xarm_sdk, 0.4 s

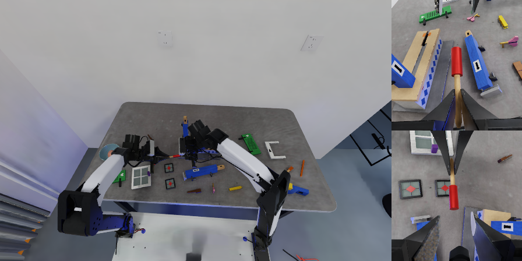R 299 63 235, 19 55 -82, 95 11 29, 32. L 299 152 182, 28 -81 -51, -95 -17 -25, 6. Camera -105 -5 890, 64 3 -77, 5 -100 1
right.set_servo_cartesian([299.4, 63.4, 235.1, 160.4, -30.0, 106.6])
right.set_gripper_position(306)
left.set_servo_cartesian([299.2, 151.9, 181.5, -154.2, -55.4, -101.4])
left.set_gripper_position(58)

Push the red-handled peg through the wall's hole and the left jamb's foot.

right.set_servo_cartesian([299.3, 64.6, 232.9, 160.8, -29.9, 106.5])
right.set_gripper_position(291)
left.set_servo_cartesian([297.0, 149.4, 191.7, -149.9, -55.4, -108.5])
left.set_gripper_position(0)
